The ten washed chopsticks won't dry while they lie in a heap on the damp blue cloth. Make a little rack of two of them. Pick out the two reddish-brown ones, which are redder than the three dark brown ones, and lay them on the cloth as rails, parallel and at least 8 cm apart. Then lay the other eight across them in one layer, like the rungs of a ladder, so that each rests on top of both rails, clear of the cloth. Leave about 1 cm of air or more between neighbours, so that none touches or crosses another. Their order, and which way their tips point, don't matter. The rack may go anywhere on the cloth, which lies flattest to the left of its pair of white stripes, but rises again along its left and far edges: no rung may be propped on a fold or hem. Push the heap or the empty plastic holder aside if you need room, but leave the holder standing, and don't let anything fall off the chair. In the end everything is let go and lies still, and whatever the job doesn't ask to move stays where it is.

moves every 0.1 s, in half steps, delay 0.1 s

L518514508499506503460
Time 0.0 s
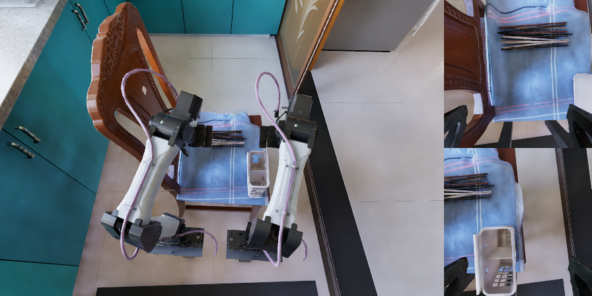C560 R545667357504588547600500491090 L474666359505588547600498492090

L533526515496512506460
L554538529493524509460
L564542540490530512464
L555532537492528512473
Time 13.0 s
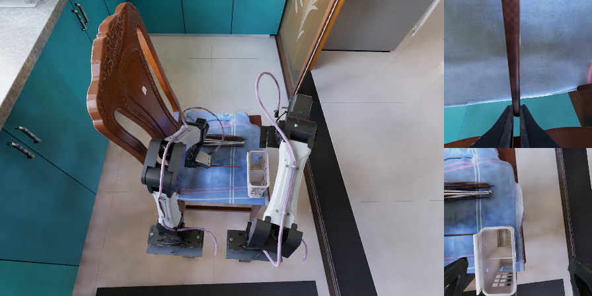C560 R545667357504588547600500491090 L458730361467594497494495400005

L518488423511498502496
L515506426509498501496
L512520436509496501496
L509530450508496499496
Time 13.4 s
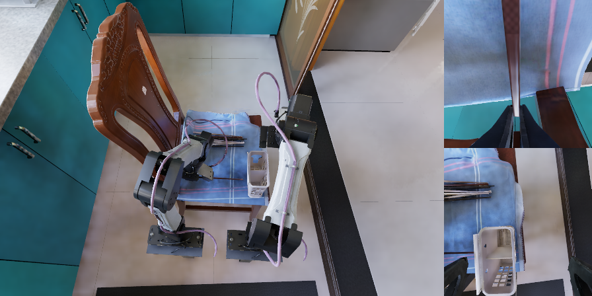C560 R545667357504588547600500491090 L460731347465594498493495400005

L511524466510496498496
L509520479512498498496
L510516488512498498496
L509516490509498496496
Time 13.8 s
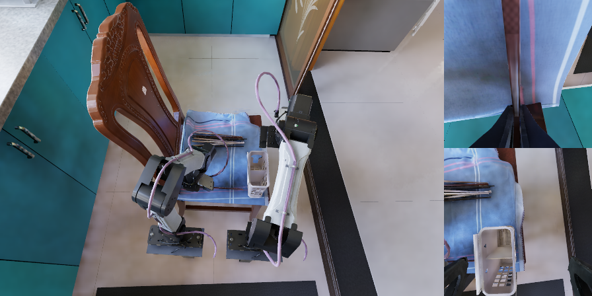C560 R545667357504588547600500491090 L460736341463593498494495400005

L509510495509498496496
L508508499509498496496
L509510501507500497496
L510512503506500498496
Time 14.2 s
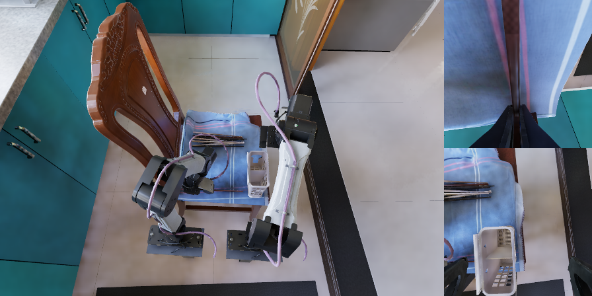C560 R545667357504588547600500491090 L460738340464593499495497400005

L507512502
L506514500
L504514499
L504510499
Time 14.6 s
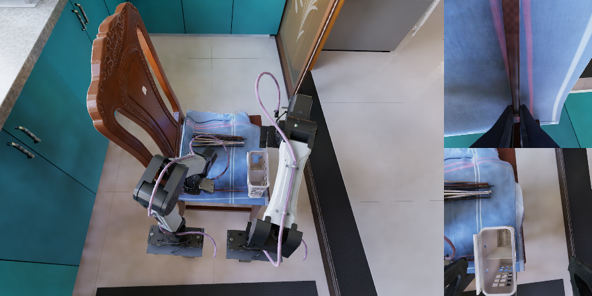C560 R545667357504588547600500491090 L461740341464593500495498400005

L504506499
L504502499
L503502497
L503502497
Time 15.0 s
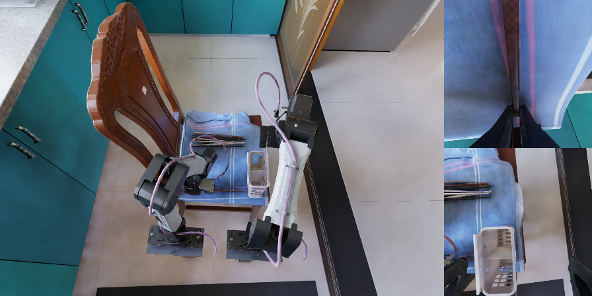C560 R545667357504588547600500491090 L461741341464593501495499400005

hold
hold
hold
hold
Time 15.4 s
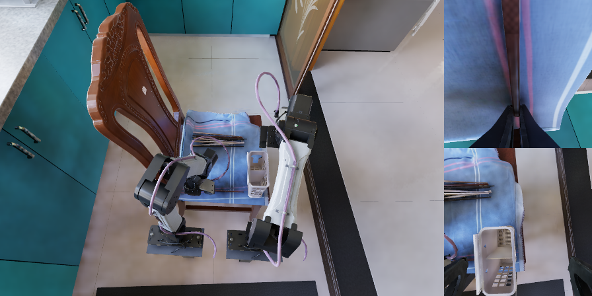C560 R545667357504588547600500491090 L461741340464593501495499400005

L500498500501500497519
L502498499501500497519
L502498499501500497514
L503496501
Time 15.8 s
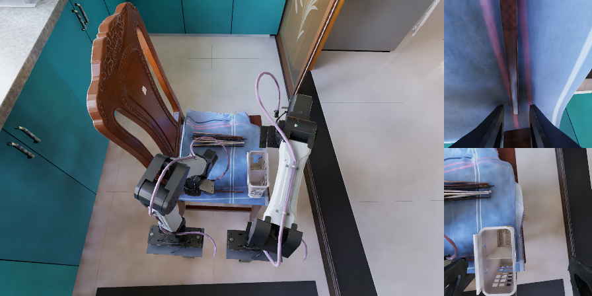C560 R545667357504588547600500491090 L461741340464593501495499400023

hold
hold
L501494502
L501488502
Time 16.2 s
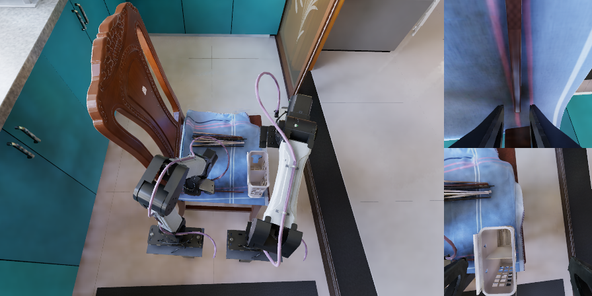C560 R545667357504588547600500491090 L461741340465594502495500400023

L501468508
L501448515
L502430540497502497500
L499422554496502495500
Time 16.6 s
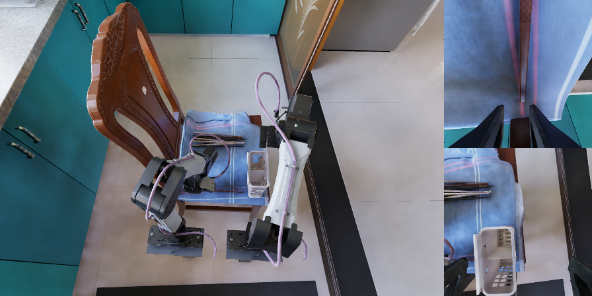C560 R545667357504588547600500491090 L463735344466594504495503400023

L494432564493504494500
L493444562489506493500
L495458560485508495500
L497478537484508497500
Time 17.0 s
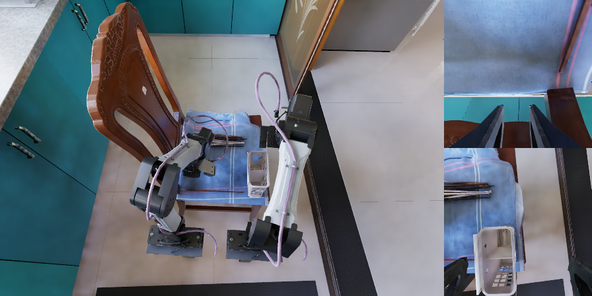C560 R545667357504588547600500491090 L462724357470595507496506400023

L500480540485508495500
L499478548487506494500
L500470568488506492500
L500480579490506491500
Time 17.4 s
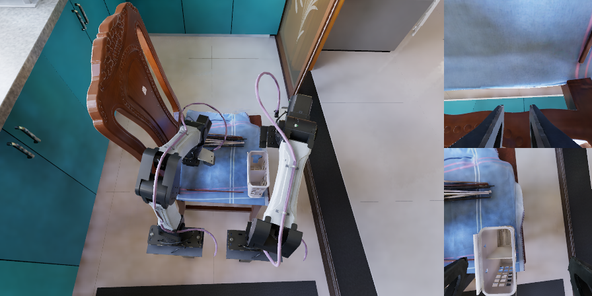C560 R545667357504588547600500491090 L462719367474596505494504400023

L501494577489506489500
L499508566488506490500
L500512568488506490500
L502510574489506489500
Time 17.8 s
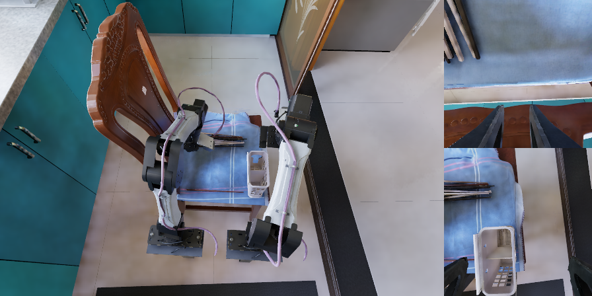C560 R545667357504588547600500491090 L462718381478598504494503400023

L504508573491506488500
L504508573491506488500
L503510571489506489500
L502512568489506489500
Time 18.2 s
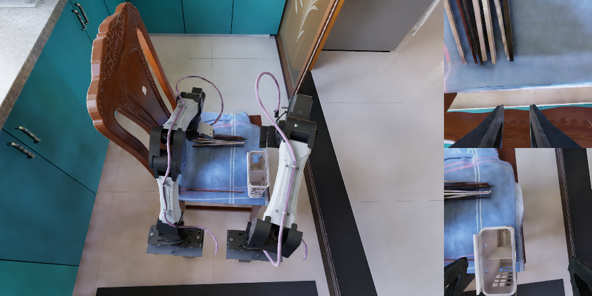C560 R545667357504588547600500491090 L463717396483598505492504400023

L501520559488506490500
L498526546486504490500
L499528537486504492500
L500528522486504492500
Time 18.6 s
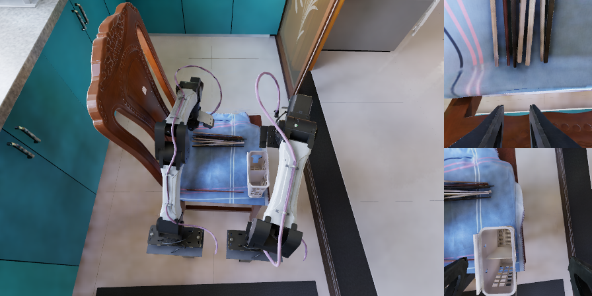C560 R545667357504588547600500491090 L463718408488599505491504400023

L500532511487504494500
L500534506490504495500
L498536505490502495500
L498536507492502495500
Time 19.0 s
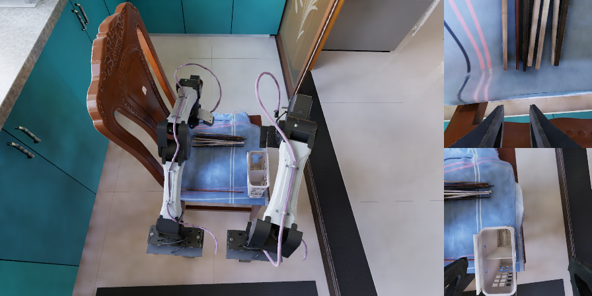C560 R545667357504588547600500491090 L464721410489599503490502400023

L496530508494502496500
L497530503494502496500
L499532503495502498500
L499536503495502498500
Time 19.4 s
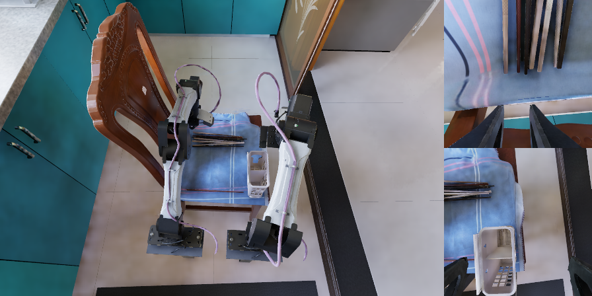C560 R545667357504588547600500491090 L464722411490599502490501400023

L496536501495502498500
L497536499495502498500
L498532501495502498500
L499526503
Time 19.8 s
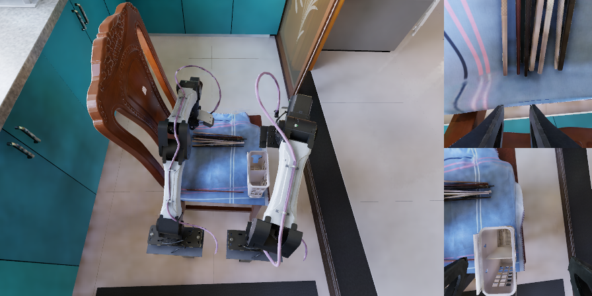C560 R545667357504588547600500491090 L464724410490599502490501400023

L497522503
L497522503
L497520503
L498516501
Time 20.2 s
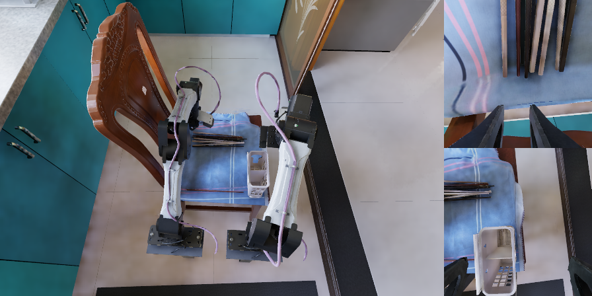C560 R545667357504588547600500491090 L463726411491600501490500401023

L501508502
L501498504
L501494504
L501494502
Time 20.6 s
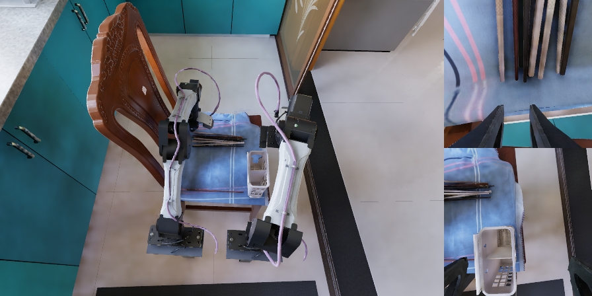C560 R545667357504588547600500491090 L463727411491600500489499401023

L501494502
L500496500
L500496500
L500496500
L500496500
L500496500
L500496500
hold
L500496500
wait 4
L503514501500500500489
L503530503500500500489
L503534503500500500494
L504540500
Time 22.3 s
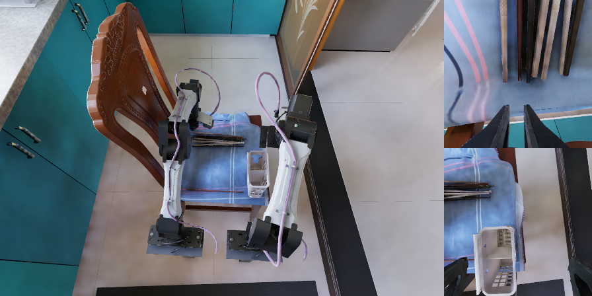C560 R545667357504588547600500491090 L463729411491600501489500401012

L504538500
L504540500
L504540499
L504538499
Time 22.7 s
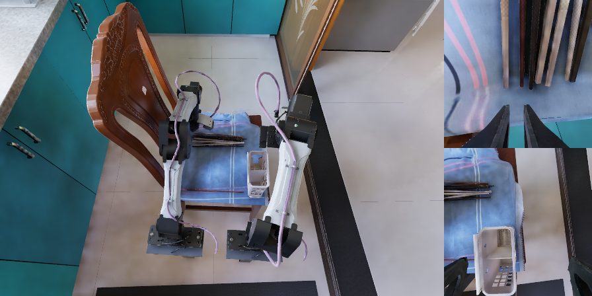C560 R545667357504588547600500491090 L463732412491600502489501401012

L504540494
L504542492
L503544490494498500500
L504540492494498500500
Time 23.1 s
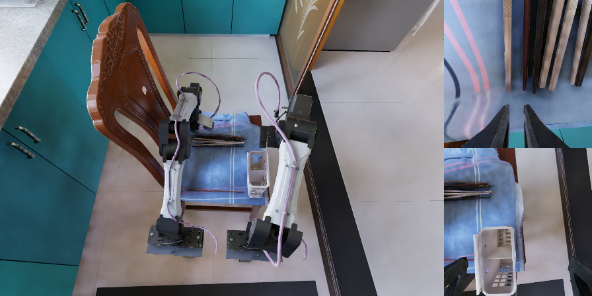C560 R545667357504588547600500491090 L463734412491600503489502401012

L505534492494500500500
L505532492494500500500
L503534490492498501500
L502534489492498501500
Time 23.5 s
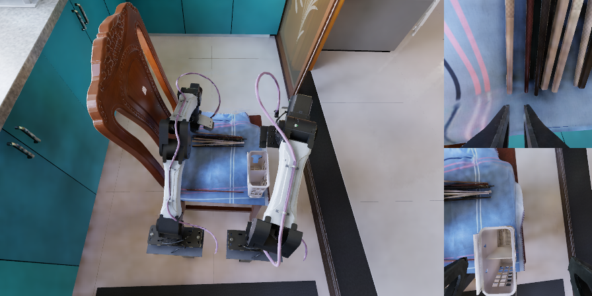C560 R545667357504588547600500491090 L463734413492600504489503401012

L502532489492498501500
L502526489494498500500
L502516493
L501506497
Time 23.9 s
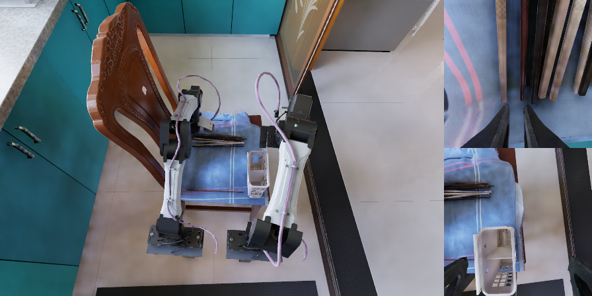C560 R545667357504588547600500491090 L463738411491600500490499400012

hold
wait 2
L502506499
L504512500
L504512499
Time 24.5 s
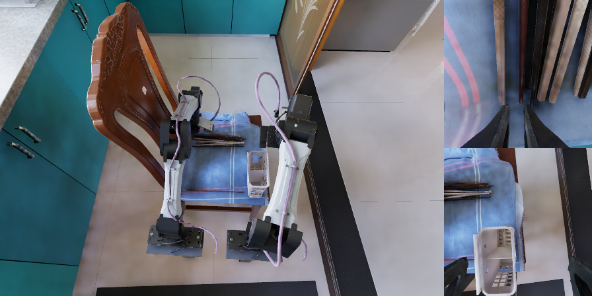C560 R545667357504588547600500491090 L463739411491600500491500400012

L503516497
L503518497
L503514497
L504512499
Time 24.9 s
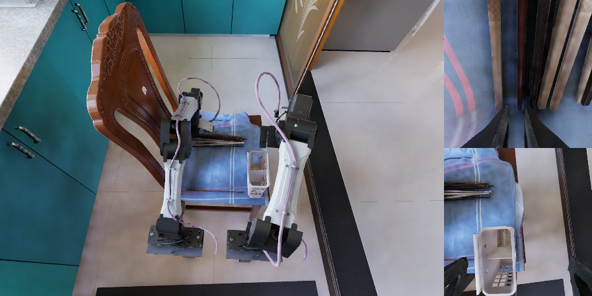C560 R545667357504588547600500491090 L463741411491600500491499400012

L504512499
L504508499
L504504499
L502504499
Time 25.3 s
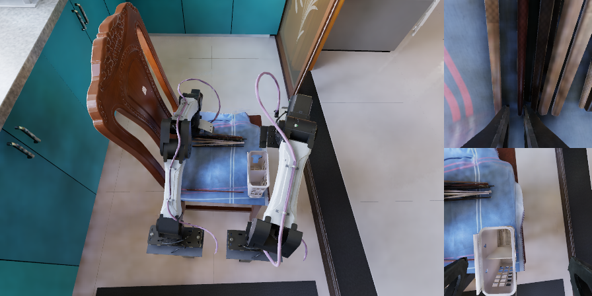C560 R545667357504588547600500491090 L463742411491600501491500400012

L504502499
L503502497
L503502497
hold
hold
